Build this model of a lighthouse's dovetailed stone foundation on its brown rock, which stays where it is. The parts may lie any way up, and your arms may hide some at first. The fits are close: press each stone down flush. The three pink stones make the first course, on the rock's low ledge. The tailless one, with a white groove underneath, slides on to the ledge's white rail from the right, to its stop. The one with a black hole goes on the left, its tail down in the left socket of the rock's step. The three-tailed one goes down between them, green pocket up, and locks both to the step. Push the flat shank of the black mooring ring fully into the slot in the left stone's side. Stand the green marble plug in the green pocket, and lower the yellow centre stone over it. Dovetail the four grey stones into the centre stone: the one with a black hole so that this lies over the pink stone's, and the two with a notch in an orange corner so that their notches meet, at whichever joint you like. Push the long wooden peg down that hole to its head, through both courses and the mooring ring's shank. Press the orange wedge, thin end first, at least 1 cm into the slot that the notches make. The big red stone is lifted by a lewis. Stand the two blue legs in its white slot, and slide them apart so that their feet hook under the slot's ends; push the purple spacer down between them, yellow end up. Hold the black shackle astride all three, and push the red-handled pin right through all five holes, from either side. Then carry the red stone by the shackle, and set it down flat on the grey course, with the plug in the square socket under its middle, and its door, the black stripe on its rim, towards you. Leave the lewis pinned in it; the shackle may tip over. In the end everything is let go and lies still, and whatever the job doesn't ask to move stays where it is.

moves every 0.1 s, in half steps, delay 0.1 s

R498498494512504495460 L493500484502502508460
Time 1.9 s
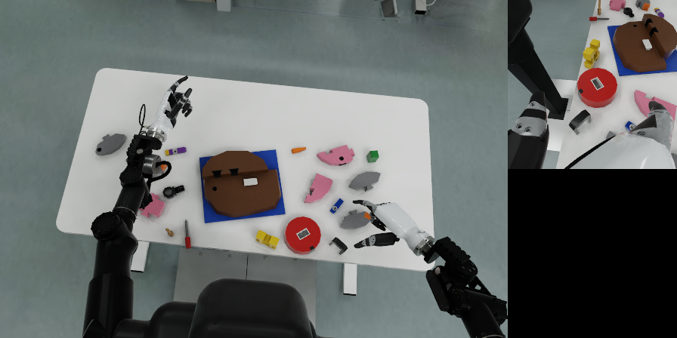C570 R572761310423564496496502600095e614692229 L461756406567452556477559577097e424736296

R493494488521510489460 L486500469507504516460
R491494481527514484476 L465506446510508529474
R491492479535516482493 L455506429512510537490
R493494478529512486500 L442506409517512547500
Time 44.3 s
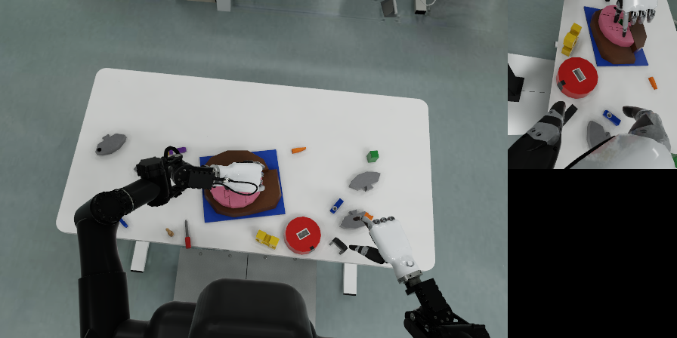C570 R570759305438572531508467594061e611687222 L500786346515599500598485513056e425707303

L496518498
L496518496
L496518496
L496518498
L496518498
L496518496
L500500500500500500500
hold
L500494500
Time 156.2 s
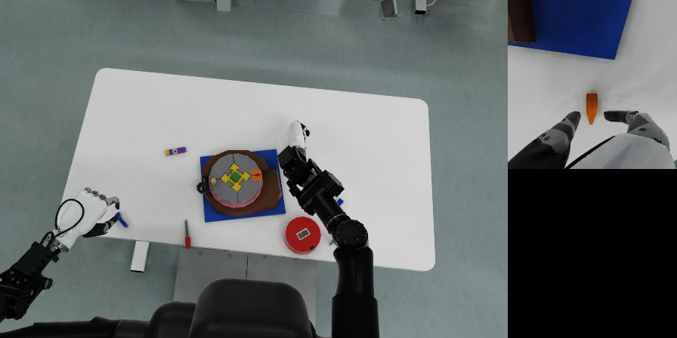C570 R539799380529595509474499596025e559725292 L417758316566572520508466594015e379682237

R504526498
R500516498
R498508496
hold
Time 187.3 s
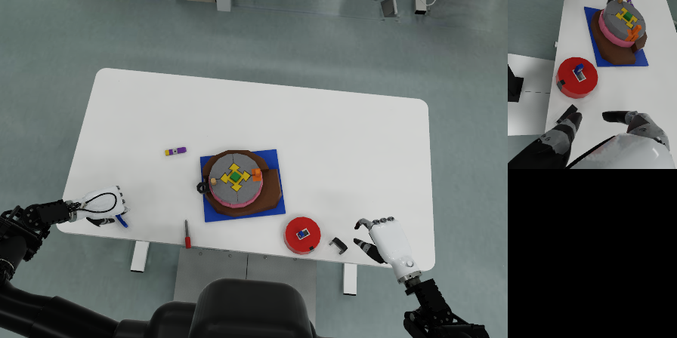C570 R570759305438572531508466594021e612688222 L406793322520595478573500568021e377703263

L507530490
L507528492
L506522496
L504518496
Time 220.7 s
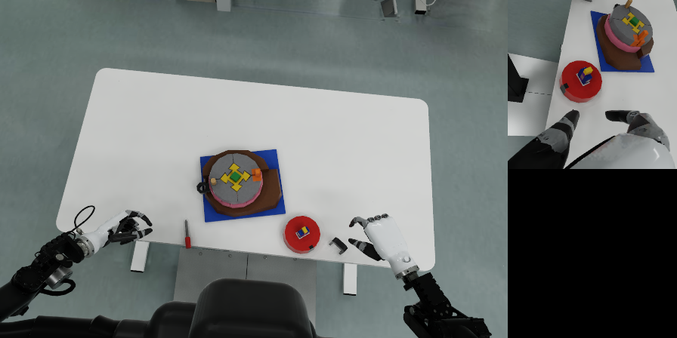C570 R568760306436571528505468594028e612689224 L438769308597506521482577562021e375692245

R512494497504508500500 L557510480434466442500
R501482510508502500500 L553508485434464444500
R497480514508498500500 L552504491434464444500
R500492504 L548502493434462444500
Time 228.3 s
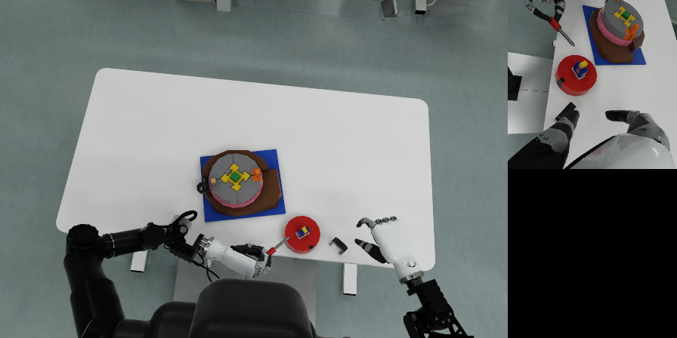C570 R571758305438572533509465593028e609706204 L515783295574564520557455431013e407738288

R494504500
R494506498
R494508496
R498506498
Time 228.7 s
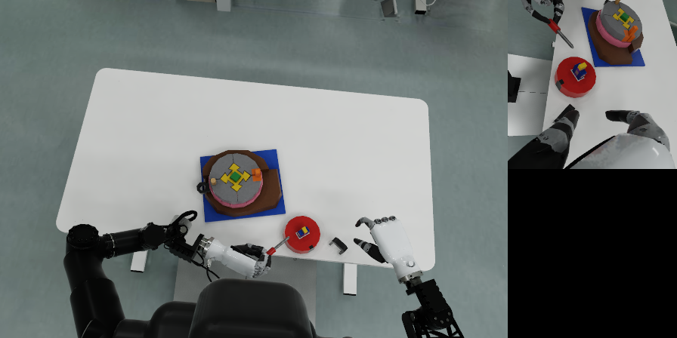C570 R570758305438571533509465593028e607714200 L515783295574564520557455431013e407738288

hold
hold
hold
hold
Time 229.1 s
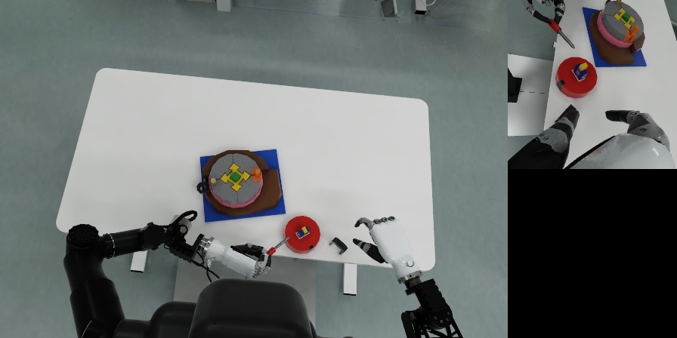C570 R570759305437571532509466593028e606716199 L515783295574564520557455431013e407738288

hold
hold
hold
R502514496496510504496
R501526490491520511500
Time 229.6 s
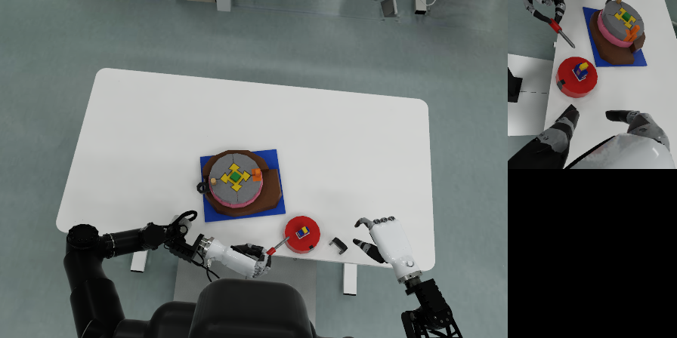C570 R570759305438571533510466594028e606716199 L515783295574564520557455431013e407738288

R503542482485534517500e500474494
R505556478481544519500e502478498
R502564472475550522500
R504564474475554524500
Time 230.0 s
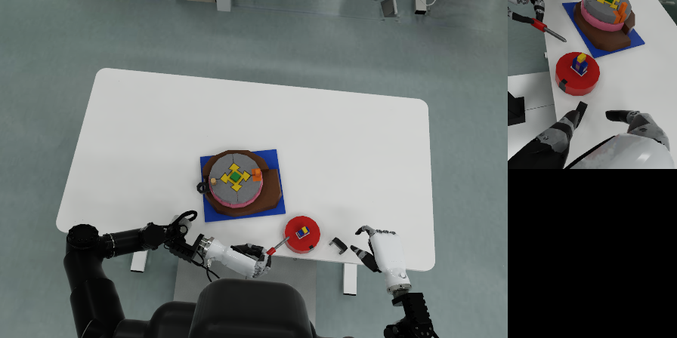C570 R572770301440568541540481590028e606714199 L515783295574564520557455431013e407738288

R501548486483546521500e511520523
R500534496489534515500e514524531
R495522508494518506500
R489516517500510504500
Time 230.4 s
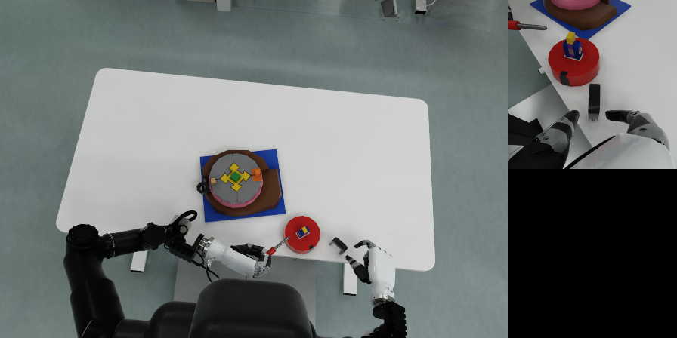C570 R572781297444567549566500575028e607717201 L515783295574564520557455431013e407738288

R489510519
R493502520
R497500512
R500496508
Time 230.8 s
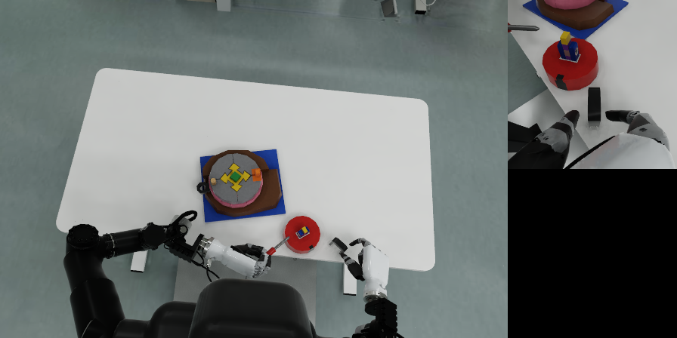C570 R570785299445566551569502572028e608722206 L515783295574564520557455431013e407738288

hold
hold
hold
R492508506
R487518511
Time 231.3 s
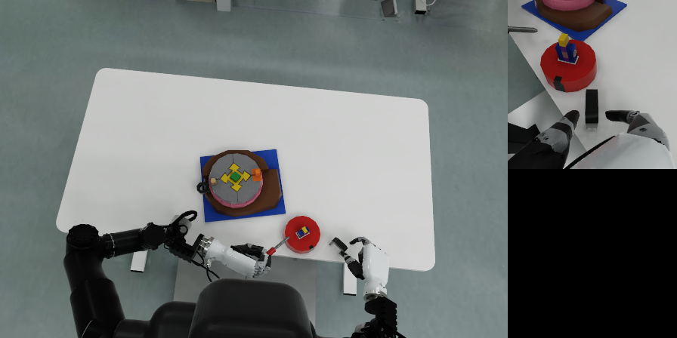C570 R570785300445566551569501572028e608723207 L515783295574564520557455431013e407738288

R487512523
R488508525
R491504523
R493502518
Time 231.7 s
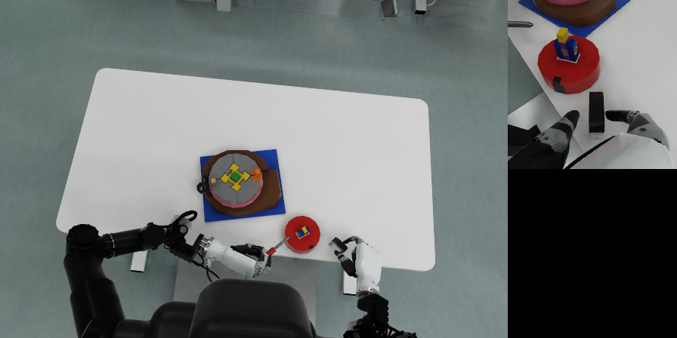C570 R567789301445567551569502572028e610726213 L515783295574564520557455431013e407738288

R497500510
R500496508
hold
hold
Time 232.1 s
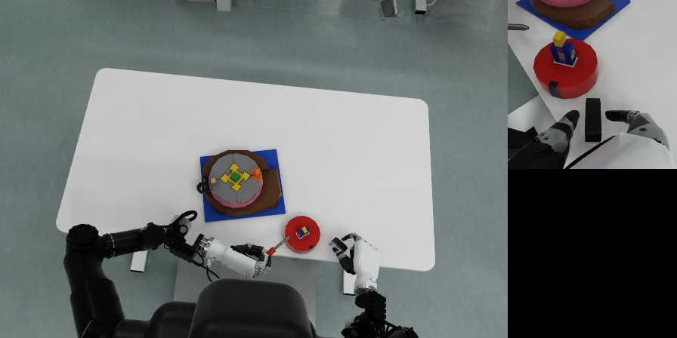C570 R566790304445566552569501572028e610728216 L515783295574564520557455431013e407738288

hold
R500500500500500500474
R500500500500500500474
R500500500500500500489
R500500500500500500489
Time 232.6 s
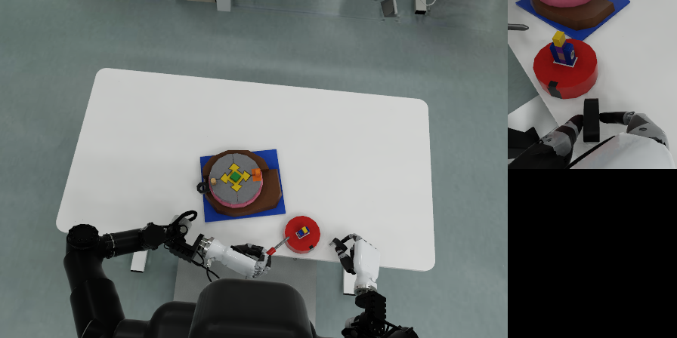C570 R566790304445566552569501572014e610727216 L515783295574564520557455431013e407738288

R500500500500500500489
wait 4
R500482500
R500464500
R496442496492480499490
R489434483482464499490
R489410485480438493490e504240604
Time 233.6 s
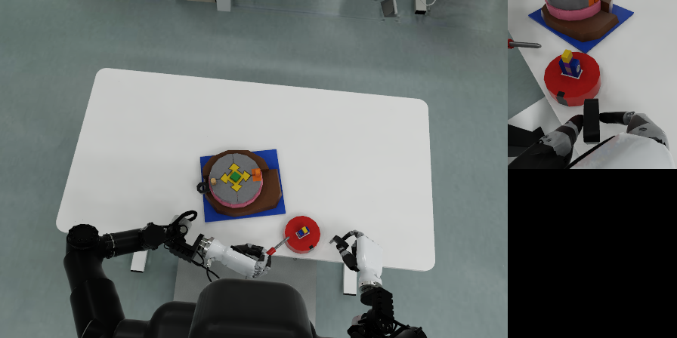C570 R565780304440566545563505577014e612716218 L515783295574564520557455431013e407738288

R485406481473420490490e431190645
R480396501481406489490e407252620
R458402505481392491490e414336598
R431436524496392502490e460450597
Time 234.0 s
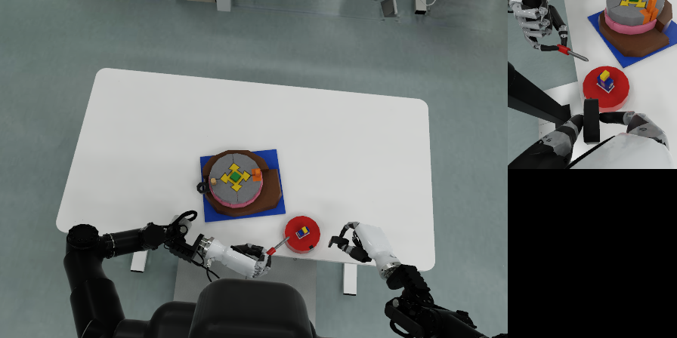C570 R559765302428570505520514597014e609680235 L515783295574564520557455431013e407738288

R420482537509406509490e484524625
R429532522505428516490e488554635
R435554516503440516490e482566629
R458564505499462510490e493568587
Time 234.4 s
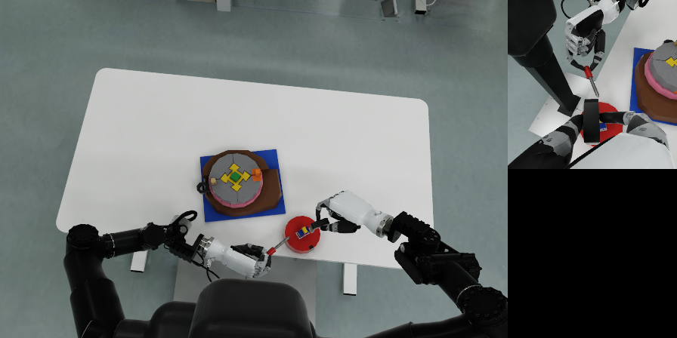C570 R546755310432568474468504595014e603676251 L515783295574564520557455431013e407738288

R484566493494484502490
R496546492496494500490
R500532494
R500516496e510520497
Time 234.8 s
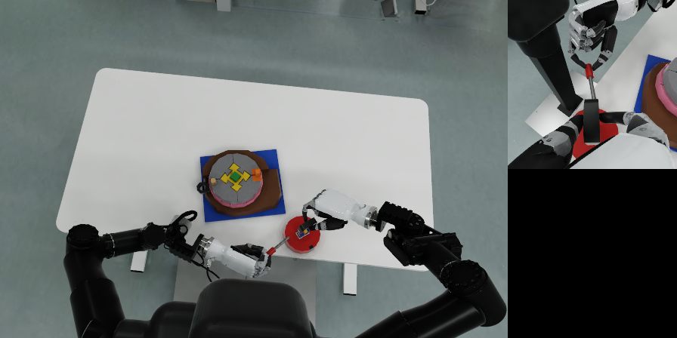C570 R540765311435566462451501587014e603687264 L515783295574564520557455431013e407738288

R500508496e508512494
R504506496
hold
hold
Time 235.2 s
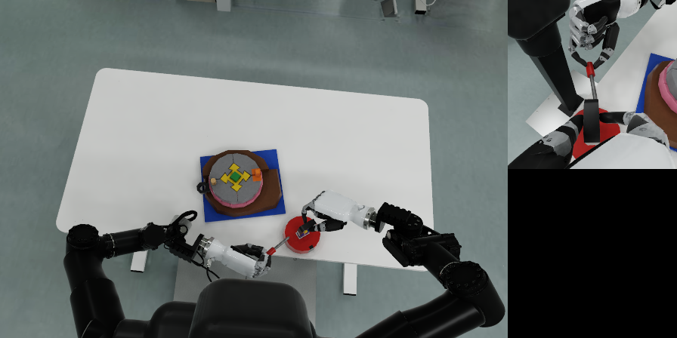C570 R540767311435566462450502587014e604689264 L515783295574564520557455431013e407737288

hold
R498514500496504502490 L500502502510502507490
R498526502494508502490 L502506504521504515490
R500536500496506500490 L502506504527506520490
R500536498e506530504 L502506504532508524490e510452529
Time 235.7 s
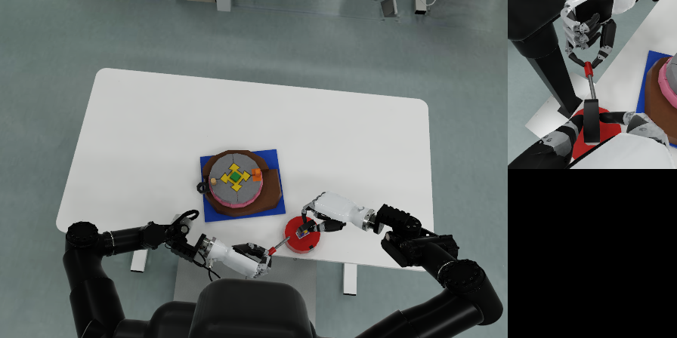C570 R540770311433564463453503588014e604691264 L515784295570567525559467426013e407735290

R500534498e508536503 L502506504532508524490e516452529
R506540494494502502490 L502504506534508526490
R504532498494500504490 L504506502534508526490
R500526498494500506490 L506504500532508524490
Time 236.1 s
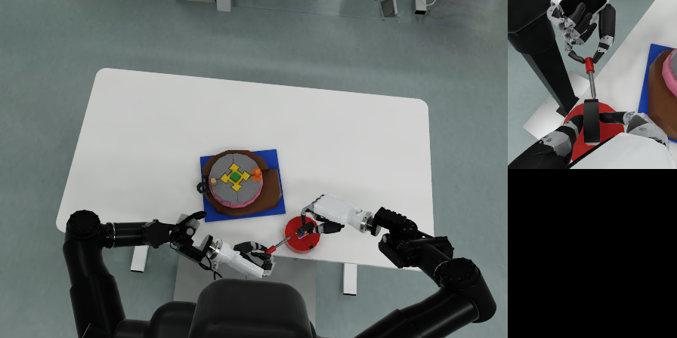C570 R540776311432563462454503589014e604697266 L515786297558572539559497419013e410727295

R500516500e508526496 L504506500529508522490
R504512494 L504506500531510522490
R504506496 L504504500527508520490e523502509
L506502500521506517490e520512503
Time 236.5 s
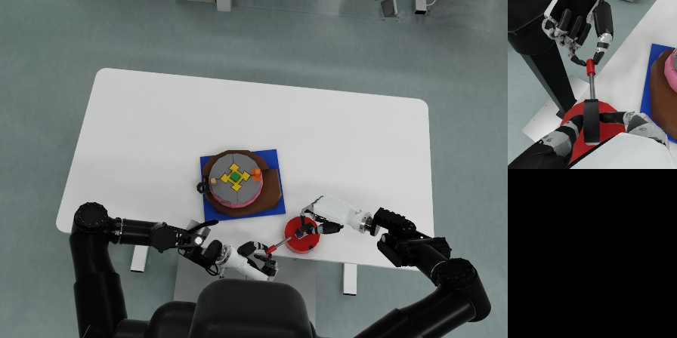C570 R540778311431561461454504589014e605701266 L515788298548571553552525419013e415722299

L506504498515504511490
Re509512487 L506502496513504509490
Re509512487 L502500498506502506490
R506506494 Le500508498
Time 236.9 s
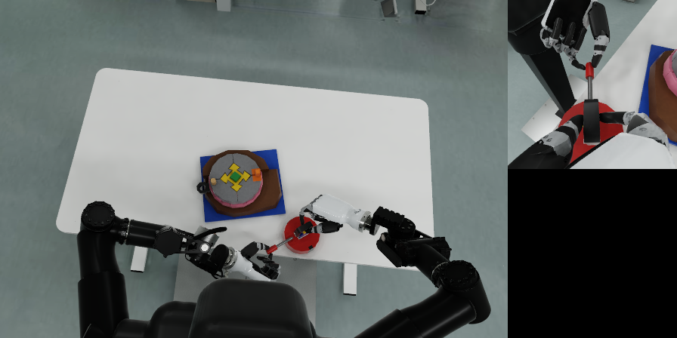C570 R540778312431561461454504588014e605702265 L516788298543568559548538421013e419723300

Le496510496
R496494504
R498498502
hold
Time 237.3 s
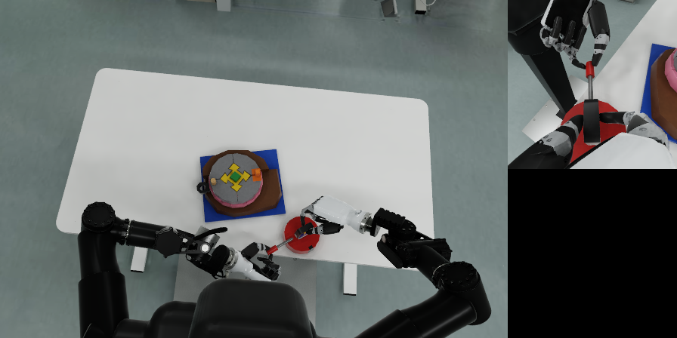C570 R540778311431561461454504589014e606702265 L516788297543568559547538421013e419724299

hold
hold
hold
L510500503
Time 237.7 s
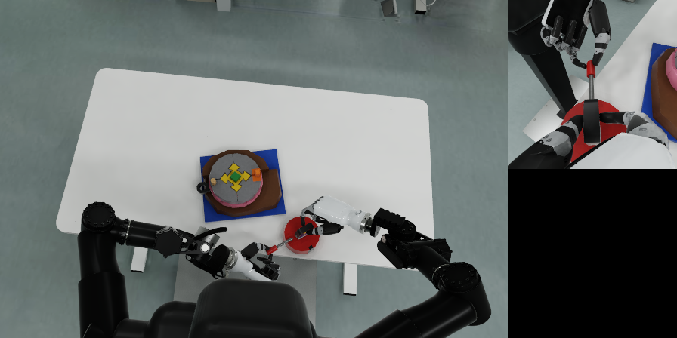C570 R540779311431561461454504589014e606702264 L516788297543568559547538421013e419724299

L519498509502500498490
L521498511
L519498509
L516498507
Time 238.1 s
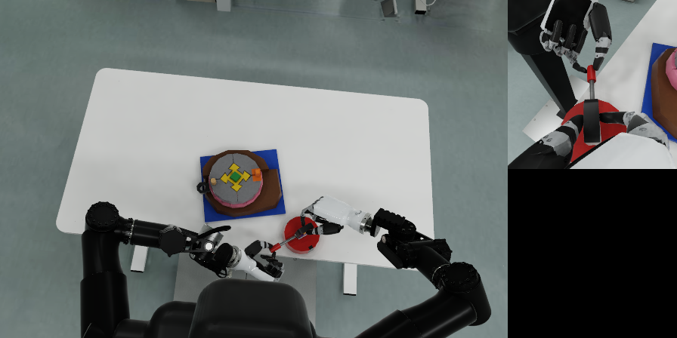C570 R540779311431561461454504589014e606702264 L519789299543568560548539421013e421725300

L516498505e510516497
L510498503e506514498
L506498500
L504498500
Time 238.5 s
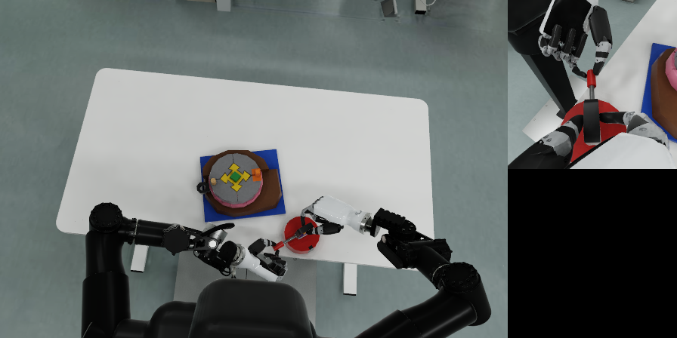C570 R540779311431561461454504589014e606702264 L521789300543568560548539421013e422727300

L504498500
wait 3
L510498503
L516498507
L519498509
L521498511
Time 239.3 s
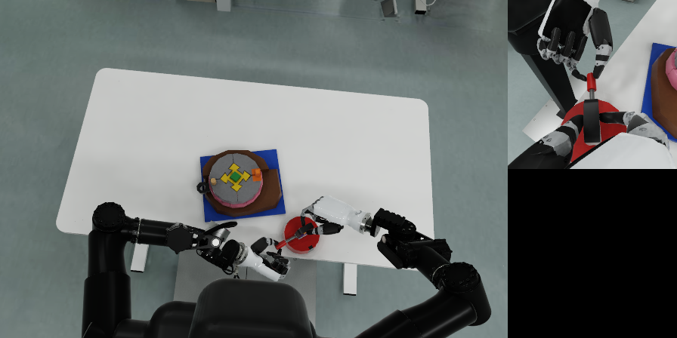C570 R540779311431561461454504589014e606702264 L523789301543568559548539421013e424727300

L521500511
L521500509
L519500509
L519498509
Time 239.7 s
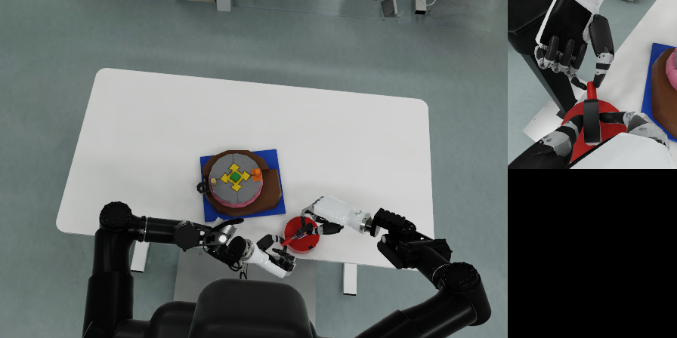C570 R540779311431561461454504589014e606702264 L527789303543568560548539421013e427727301

L519498509
L519498509
L512498505e508510498
L506498502e502510498
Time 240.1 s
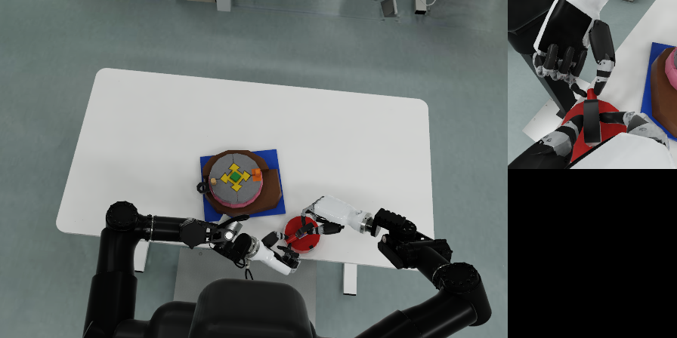C570 R540779311431561462454504589014e606702264 L530789305543568559547539421013e431727301

hold
hold
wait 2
L502498500500500500515
L502498500500500500515
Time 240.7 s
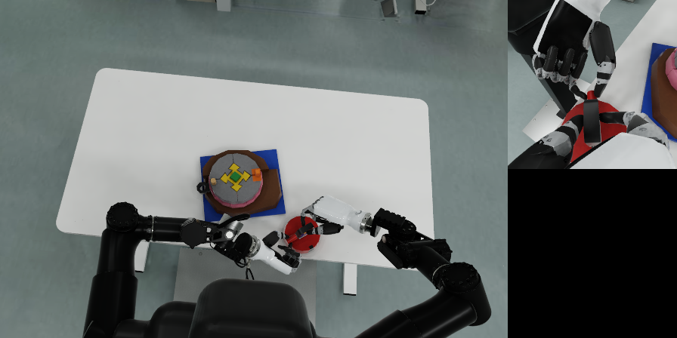C570 R540779311431561461454504589014e606702264 L530789306543568560548539421013e431728301

L502498498500500500511
L496504500
L496504502
L496504502
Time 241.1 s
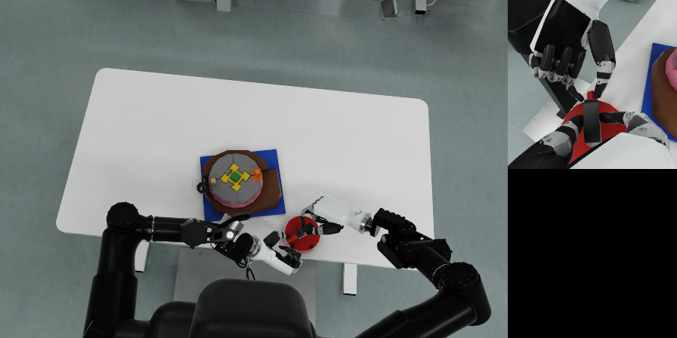C570 R540779311431561461454504589014e606702264 L531788305544567559548538421020e431728301

L498502500
L496488492
L493472482
L487472481
L481480481
